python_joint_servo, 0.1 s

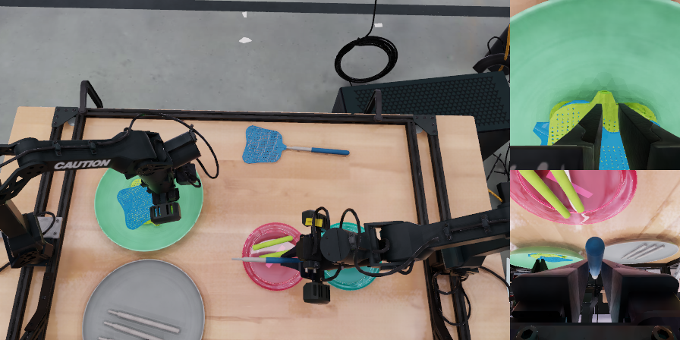R joints 5 80 33 5 3 5, -21 -97 110, 0 76 -65, -100 1 1, 12. L joints 28 103 63 -46 1 17, 142 171 47, 1 -8 -100, -98 -19 0, 12. Camera -189 -28 1021, 37 0 -93, 2 -100 1
right.servo_j([0.084, 1.397, 0.576, 0.084, 0.053, 0.080])
right.gripper.move(0.012)
left.servo_j([0.482, 1.794, 1.097, -0.795, 0.018, 0.289])
left.gripper.move(0.012)

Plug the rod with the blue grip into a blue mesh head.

right.gripper.move(0.000)
left.servo_j([0.484, 1.783, 1.127, -0.873, 0.002, 0.197])
left.gripper.move(0.040)
